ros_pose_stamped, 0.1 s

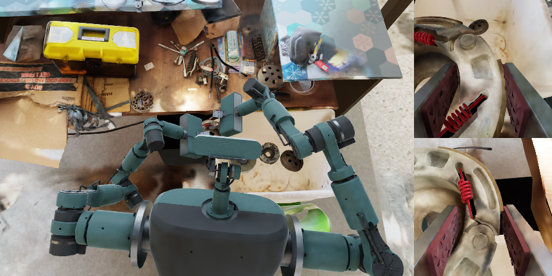R 443 38 51, -3 62 -78, 100 5 0, 29. L 361 35 50, 9 -72 -68, -99 -13 1, 29. Camera -9 30 1100, 35 2 -94, 9 -100 1
right_pose: {position: {x: 0.4432, y: 0.0382, z: 0.0513}, orientation: {x: -0.651, y: -0.684, z: -0.225, w: 0.240}}
right_gripper: {position: 0.0291}
left_pose: {position: {x: 0.3611, y: 0.0346, z: 0.0497}, orientation: {x: 0.690, y: -0.605, z: 0.296, w: 0.264}}
left_gripper: {position: 0.0292}

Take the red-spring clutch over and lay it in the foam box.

right_pose: {position: {x: 0.4416, y: 0.0365, z: 0.0498}, orientation: {x: -0.646, y: -0.690, z: -0.224, w: 0.238}}
right_gripper: {position: 0.0000}
left_pose: {position: {x: 0.3614, y: 0.0343, z: 0.0511}, orientation: {x: 0.689, y: -0.606, z: 0.298, w: 0.264}}
left_gripper: {position: 0.0471}
